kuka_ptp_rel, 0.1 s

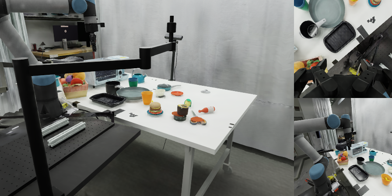R joints -203 -114 115 -92 -93 20, 348 -13 358, 2 -6 -100, -68 -74 3, 85. Camera -576 -1071 524, 77 55 -33, 58 -81 0

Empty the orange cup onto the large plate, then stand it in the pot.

PTP_REL {A1 0.18, A2 3.93, A3 -0.37, A4 -4.28, A5 -2.84, A6 3.26}
